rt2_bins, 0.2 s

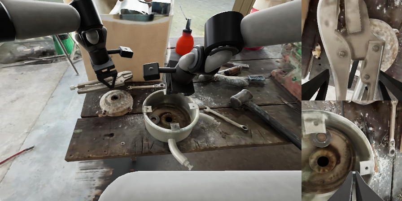R 425 -1 122, 29 27 -92, 95 4 31, 4. L 509 217 101, 4 -9 -100, -90 -43 0, 64. Base. Camera 63 61 452, 70 0 -72, 0 -100 0

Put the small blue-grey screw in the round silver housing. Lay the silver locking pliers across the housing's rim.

0 120 137 117 130 119 123 255 128 128 128 128 128 128 191 128 128 128
